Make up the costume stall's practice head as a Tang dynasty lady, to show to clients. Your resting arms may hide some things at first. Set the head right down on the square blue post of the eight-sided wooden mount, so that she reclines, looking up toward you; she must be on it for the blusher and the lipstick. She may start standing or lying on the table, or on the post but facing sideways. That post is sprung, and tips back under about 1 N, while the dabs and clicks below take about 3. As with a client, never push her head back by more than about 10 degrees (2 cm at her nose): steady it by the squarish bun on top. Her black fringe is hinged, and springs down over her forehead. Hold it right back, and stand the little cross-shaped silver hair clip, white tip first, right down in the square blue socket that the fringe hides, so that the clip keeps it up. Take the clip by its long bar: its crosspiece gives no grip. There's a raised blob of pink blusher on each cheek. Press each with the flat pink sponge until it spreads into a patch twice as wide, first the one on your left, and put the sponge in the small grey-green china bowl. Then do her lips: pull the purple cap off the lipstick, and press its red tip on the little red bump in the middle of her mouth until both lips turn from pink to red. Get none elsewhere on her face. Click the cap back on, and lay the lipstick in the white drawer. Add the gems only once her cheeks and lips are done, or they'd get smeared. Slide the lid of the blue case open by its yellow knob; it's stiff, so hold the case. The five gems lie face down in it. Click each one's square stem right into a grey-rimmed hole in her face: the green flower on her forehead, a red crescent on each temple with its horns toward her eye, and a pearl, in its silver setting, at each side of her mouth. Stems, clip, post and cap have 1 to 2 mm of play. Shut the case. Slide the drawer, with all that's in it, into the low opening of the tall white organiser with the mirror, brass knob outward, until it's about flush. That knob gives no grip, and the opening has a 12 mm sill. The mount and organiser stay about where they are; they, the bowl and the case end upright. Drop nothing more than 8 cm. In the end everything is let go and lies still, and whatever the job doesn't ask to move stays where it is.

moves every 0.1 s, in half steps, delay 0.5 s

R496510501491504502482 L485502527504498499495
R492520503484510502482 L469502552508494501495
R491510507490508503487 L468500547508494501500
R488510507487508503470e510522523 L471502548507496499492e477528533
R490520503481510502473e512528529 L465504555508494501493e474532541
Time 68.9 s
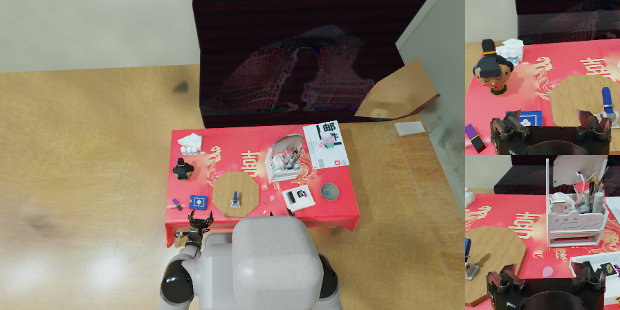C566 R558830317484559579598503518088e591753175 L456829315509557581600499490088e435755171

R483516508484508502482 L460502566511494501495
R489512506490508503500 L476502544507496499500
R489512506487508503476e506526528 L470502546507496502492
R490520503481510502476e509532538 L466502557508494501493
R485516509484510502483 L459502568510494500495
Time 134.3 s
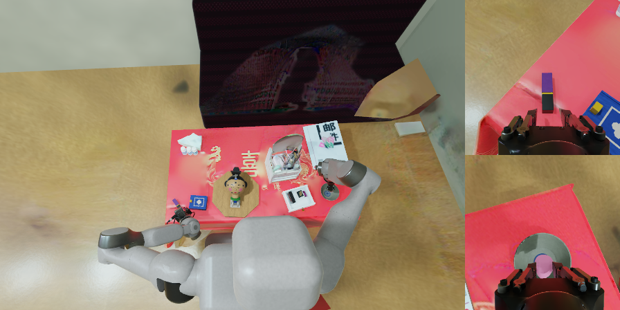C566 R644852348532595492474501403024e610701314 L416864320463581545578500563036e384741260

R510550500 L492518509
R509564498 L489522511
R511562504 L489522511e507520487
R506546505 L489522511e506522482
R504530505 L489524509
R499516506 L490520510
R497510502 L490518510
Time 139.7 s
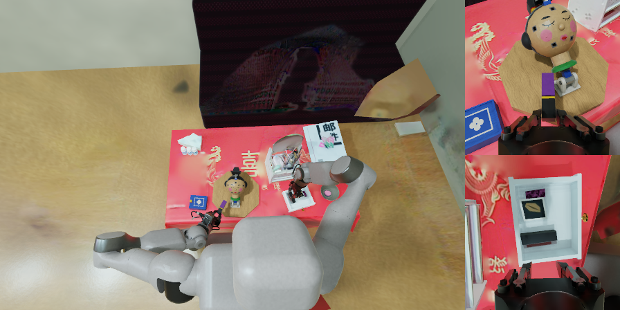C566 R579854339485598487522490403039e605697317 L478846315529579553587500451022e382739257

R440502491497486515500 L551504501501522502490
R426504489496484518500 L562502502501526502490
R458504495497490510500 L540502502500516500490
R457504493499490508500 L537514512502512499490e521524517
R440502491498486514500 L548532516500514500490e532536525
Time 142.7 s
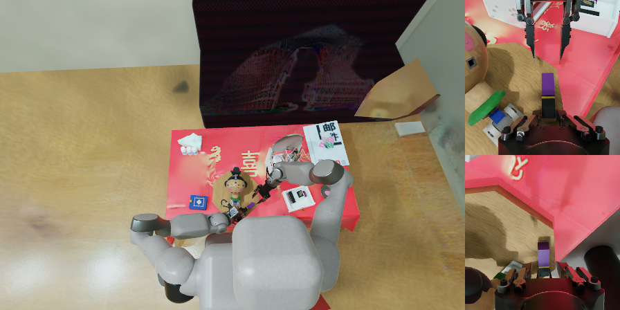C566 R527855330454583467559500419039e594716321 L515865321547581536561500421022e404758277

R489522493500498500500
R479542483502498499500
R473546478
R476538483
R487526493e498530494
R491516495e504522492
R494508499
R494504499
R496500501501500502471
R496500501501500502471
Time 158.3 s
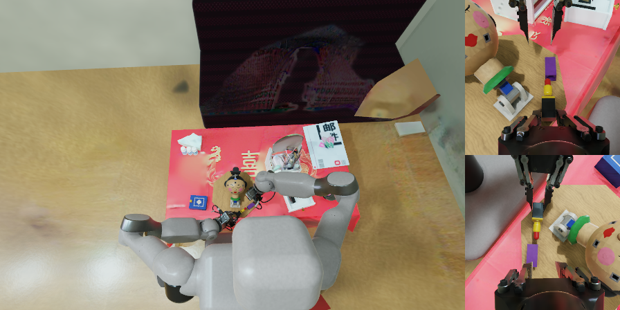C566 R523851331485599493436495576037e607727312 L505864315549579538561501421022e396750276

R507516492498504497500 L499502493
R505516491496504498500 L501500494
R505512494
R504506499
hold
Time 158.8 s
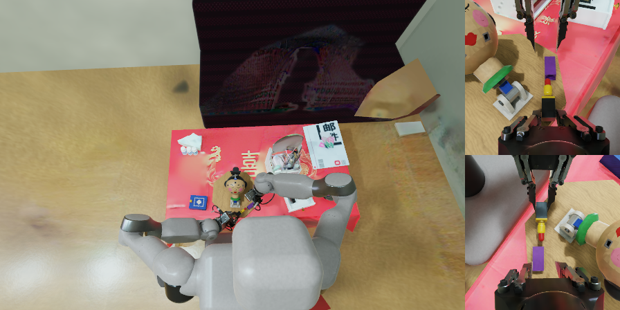C566 R524855329487599491439499579037e606729311 L505864314548579538561501421022e396750275

hold
hold
hold
hold
hold
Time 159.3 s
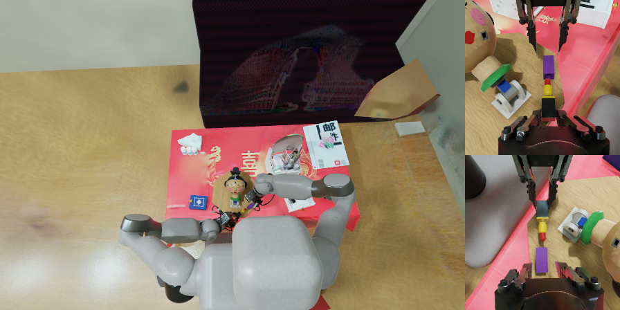C566 R524857328487599490440500580037e605731311 L505864313548579537561500421022e396751275

R503520498
R504536495
R505530496
R503524498
R498524501
R500524497
R502518499
R502514499
R502510499
R502506499
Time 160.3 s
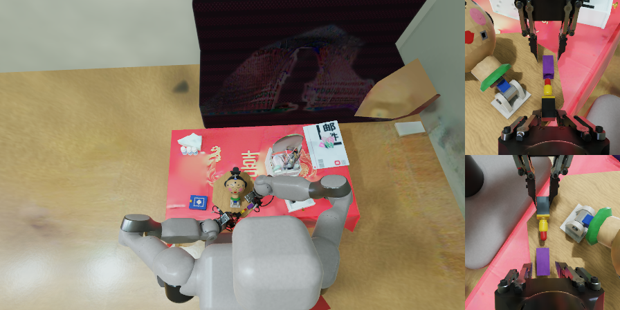C566 R524864327487599490440501580037e603735311 L505864313548579537561500421022e396751275

R501504502502500499473
R503502500502500499473
R503502500502500499481
R503502500500500500489
R503502500500500500489
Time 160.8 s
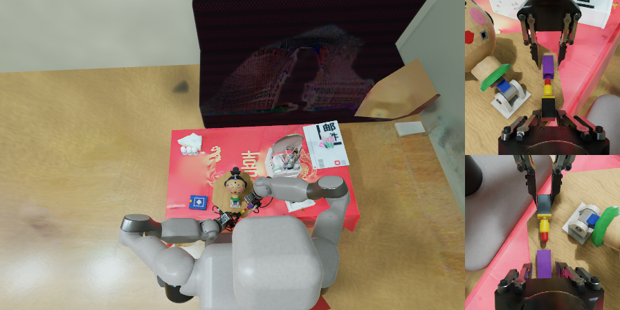C566 R524867326487599490440501580037e602736311 L505864313548579537561500421022e396751275

R503502500500500500489
R499492498
R495484496
R496486498
R500494503
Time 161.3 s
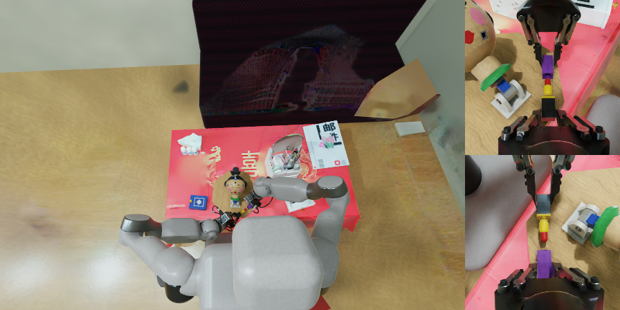C566 R524867327487599490440500580022e602736311 L505864313548579537561500421022e396751275

R502498503
hold
R502498503
R502498503
hold
hold
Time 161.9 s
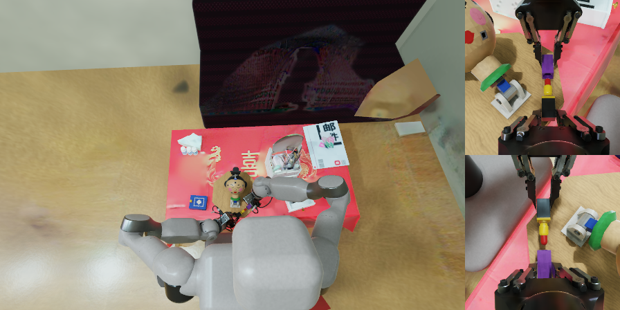C566 R523865326487599490440500580022e602736311 L505864313548579537561500421022e396751275

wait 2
L504500505
L509500508
L514500512
L517498515
L515498516
L514498517
L514498517501500502490
L514498517
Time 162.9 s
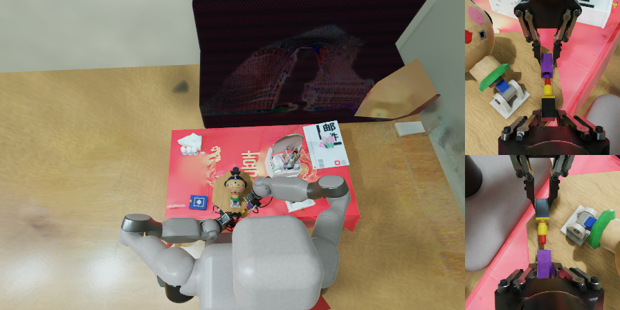C566 R523865326487599490440500580022e602735311 L506865314548579537561500421022e397751276

L516496518
L515496516500500500490
L516496518
L518496519
L519496518
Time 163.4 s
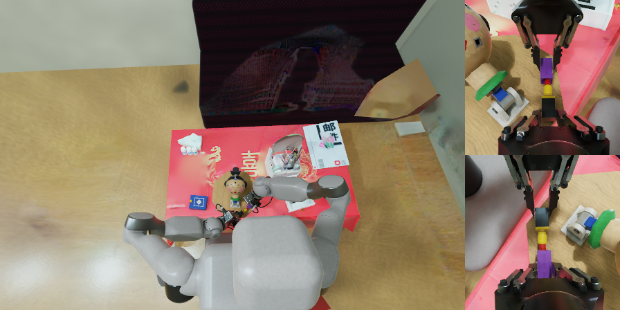C566 R523865326487599490440500580022e602735311 L509865316548580537561500421022e400753278

L513498513
L511498511
L513498513
L515498513
L513498513e509510498
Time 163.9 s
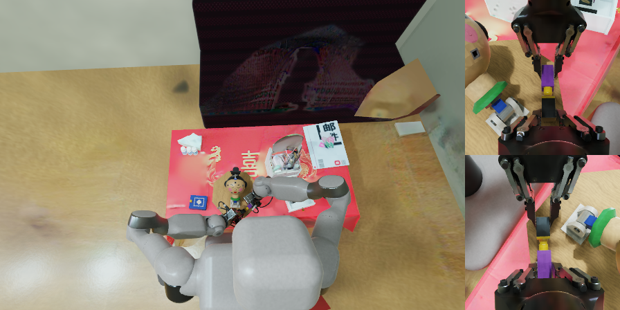C566 R524865326488599490440501580022e603735311 L513865319547580537561500421022e402754280

L509496508e505508496
L504498505
L502498503
L502498503
L505498504
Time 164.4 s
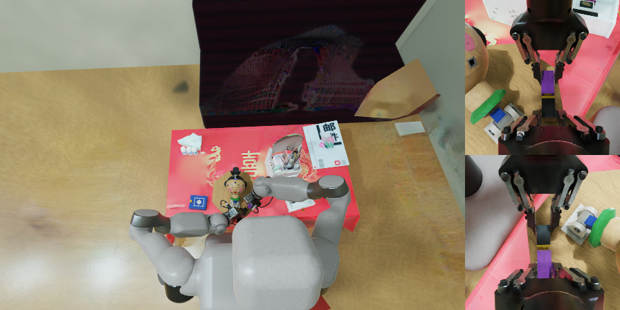C566 R523865326487599490440500580022e603735311 L515864321547580537561500420022e404755281

L505498504
L502498503
L502498503
L502498503
L502498503
L502498503
L502498503
L502498503
L502498503500500500516
L504498502500500500516
L503498500500500500512
L496502498
L496502498
L496502498
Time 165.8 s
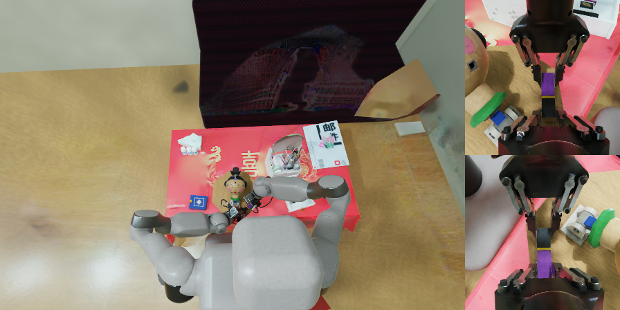C566 R523865326487599490440500580022e602735311 L515864321548580537561500421024e404756280

L496502498
R517480502500502500490 L483480488
R531460504500504500490 L470456478
R552466508502506499490 L474458480
R563484507502508499490 L485470484
R573496506500510500490 L487478487
R546500504 L491488492
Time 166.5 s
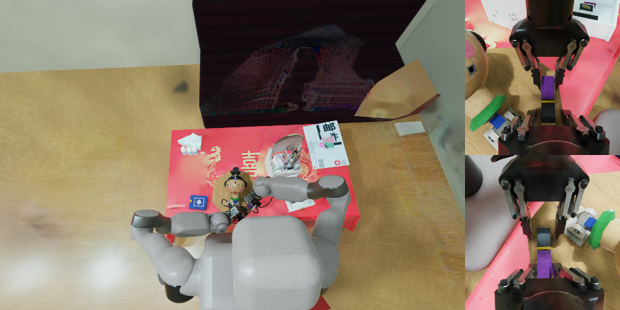C566 R524864326487599490440501580022e605734310 L515863321548580537561500421036e403755280

R548498506499504498490 L498496497
R561496506500506500490
R580498509502510499490e548488460
R548500503e529498472
R544498501499506498490
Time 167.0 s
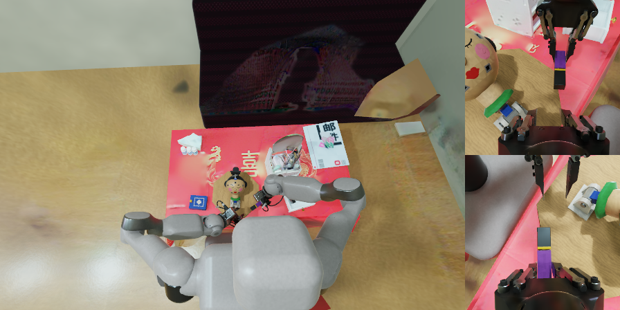C566 R538859328487599491446500584022e615729305 L510855317548580537561500421036e397750277

R558496506500508500490
R577496508502510499490
R549498508
R549498508499504498490
R562496508500506500490
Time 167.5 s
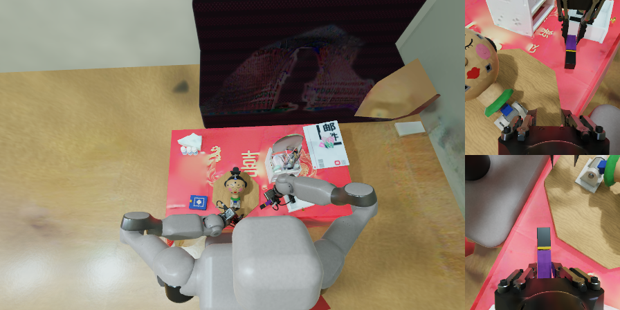C566 R551858329486599492450500587022e623726298 L510855317548580537561500421036e397750277

R584498511500512497490e534490459
R551500504499506498490
R546500504500506500490
R562496508502508499490
R583498509502510499490
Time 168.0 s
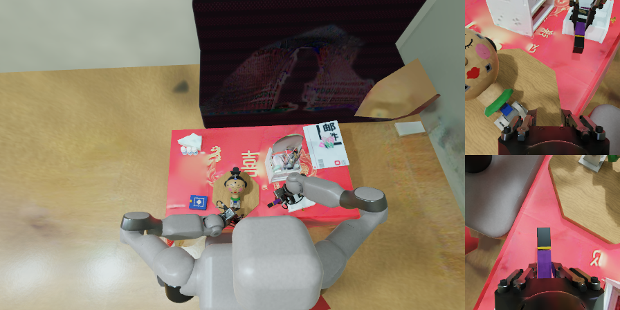C566 R566857331486599493455500589022e629723292 L510855317548580537561500421036e397750277

R548498506
R551498506500508497490
R562496508500508500490
R581496510500510500490
R553498507500508497490
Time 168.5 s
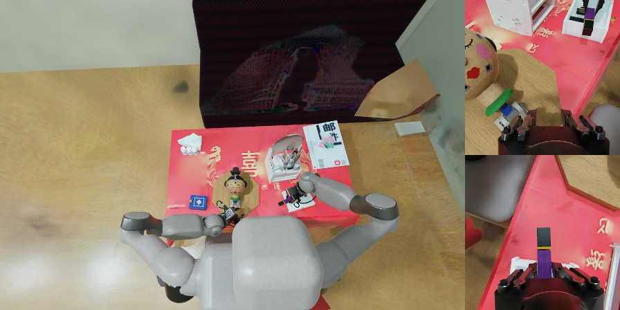C566 R581857332485599494461500592022e635721285 L510855317548580537561500421036e397750277

R546498507500506497490
R548498506500506500490
R556498507502508499490
R545498506502506499490
R534498504
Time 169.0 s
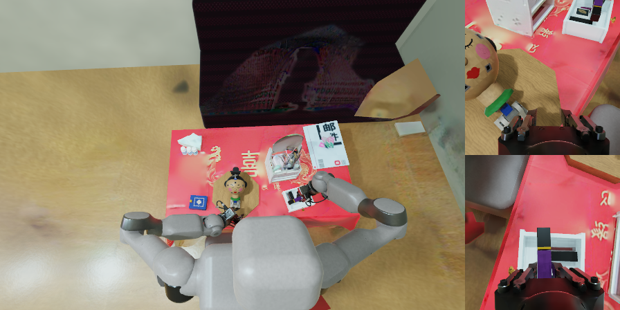C566 R596856334485599495467500594022e638718280 L510855317548580537561500421036e397750277

R522498503e504506489
R518500504500504500490e504508489
R518500501
R523500500
R520500500499504498490
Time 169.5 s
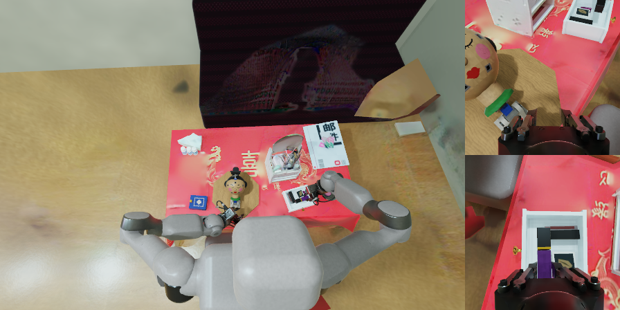C566 R605856335485599496470500595022e640717278 L510855317548580537561500421036e397750277

R518500501
R518498501
R516498501
R510500500
R506500501
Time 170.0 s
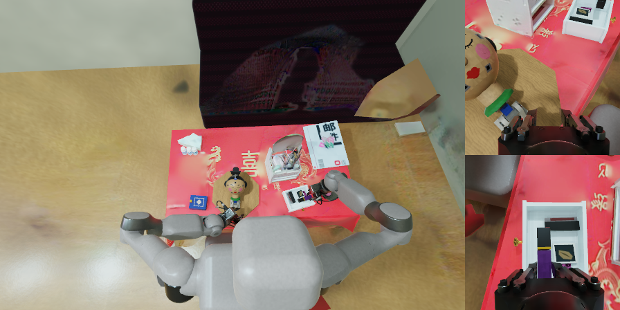C566 R609855336485599496472500596022e640718276 L510855317548580537561500421036e397750277

hold
hold
hold
R499518498 L470500503500490500500
R495536496 L441500508500482500500
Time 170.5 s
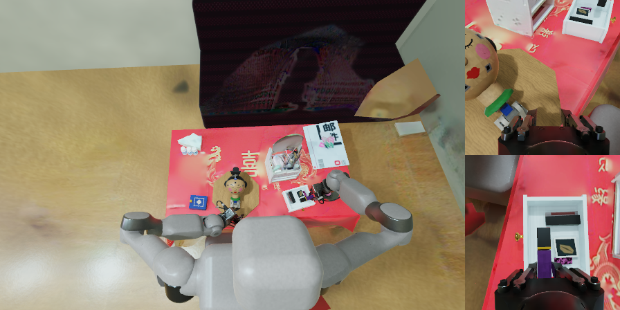C566 R611855336485599496473500596022e640718276 L510855317548580537561500421036e396749277

R495528494 L452504504498486501500
R498522494 L455502504498486501492
R499526498 L443498509499482498492
R495530496 L425502508498478501495
R498528494 L428502508498478501500
R498526497 L432500507499478498500e473486455
R496526495 L426500509500478500500e474484454
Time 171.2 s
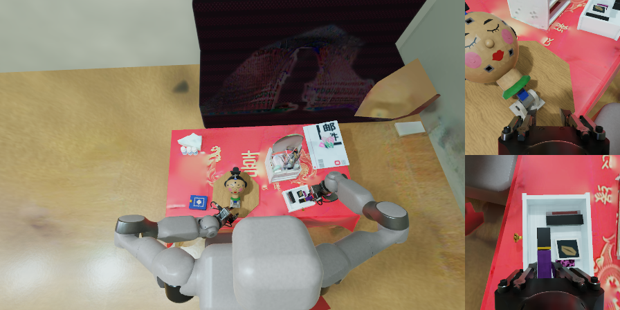C566 R611860336486599496473500596022e639721278 L501855319543580542569500427034e392747272

R498520497 L425502508500476500500
R499514496 L429502510499476498500
R500510497 L428502508497478500500
R498508497 L426500509498478501500
R499506498 L425500511500478500500
